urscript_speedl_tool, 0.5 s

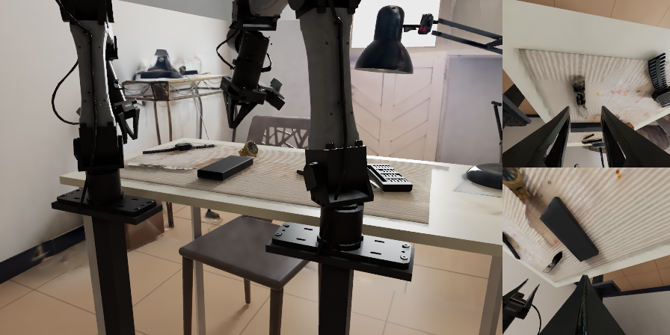R -39 143 886, -27 96 12, 43 23 -87, 0. L -322 200 1017, 30 95 -5, 30 -4 95, 45. Camera 279, 0 27 96, 100 0 0

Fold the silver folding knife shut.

speedl(in_tool([0.001, -0.002, 0.001, 0.00, 0.00, 0.00]), a=5) # right
rq_move(255) # right
speedl(in_tool([0.004, -0.011, 0.033, 0.02, -0.01, 0.00]), a=5) # left
rq_move(140) # left
